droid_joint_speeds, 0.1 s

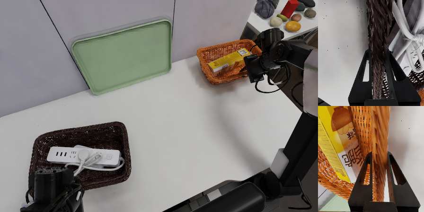R joints -21 114 -88 36 8 78, 409 -460 79, 45 -5 -89, -89 10 -45, 16. L joints -23 75 -49 34 6 -98, 225 254 94, 43 -8 -90, 88 -19 44, 17. Camera 80 68 666, 47 -20 -86, -39 -92 0

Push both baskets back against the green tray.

[0.17, -0.14, 0.19, -0.08, -0.01, -0.01, 1.00, -0.13, 0.32, -0.28, -0.02, 0.10, -0.19, 1.00]
